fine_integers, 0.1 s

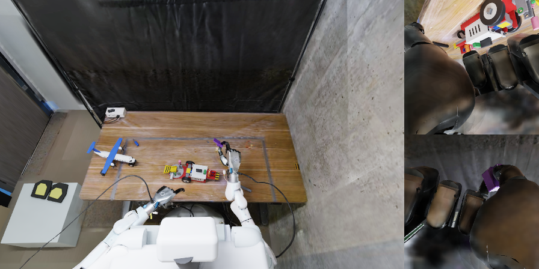R 534 -169 295, 87 45 -18, -43 54 -73, 12, tips -24 -151 235, -24 -170 236, -7 -144 142, 13 -146 138, 32 -150 128. L 276 74 120, 16 -52 -84, 89 -30 36, 74, tips -42 128 234, -43 215 235, -12 152 144, 5 158 133, 24 162 123. Camera -106 -29 1373, 55 -2 -83, -2 -100 2
53376,-16888,29519,-10698,13947,-2576,1153,-2402,-15055,23493,-2384,-16992,23643,-746,-14413,14184,1254,-14599,13764,3218,-14965,12807,27625,7416,12021,21550,14173,-2099,7398,-4214,12752,23404,-4328,21476,23461,-1225,15238,14387,531,15839,13302,2407,16249,12306

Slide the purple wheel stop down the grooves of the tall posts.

53096,-14114,29972,-11328,13454,-2274,0,-2403,-15052,23494,-2384,-16992,23643,-744,-14409,14188,1251,-14605,13758,3215,-14973,12802,27644,7426,12028,21552,14172,-2102,7581,-4204,12799,23411,-4321,21459,23463,-1220,15229,14404,531,15839,13302,2407,16249,12306
